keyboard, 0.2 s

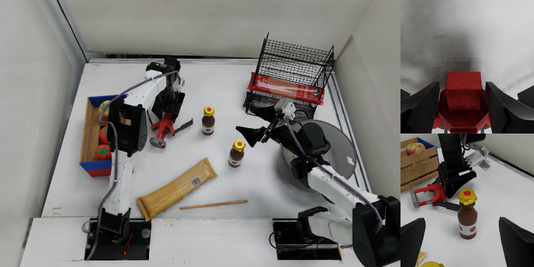R 152 721 458, -80 -9 59, 60 1 80, 80. L -124 918 589, 3 100 9, 96 0 -27, 51. Camera 951, 1 87 49, 100 -1 0

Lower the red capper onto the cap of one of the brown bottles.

L> x42
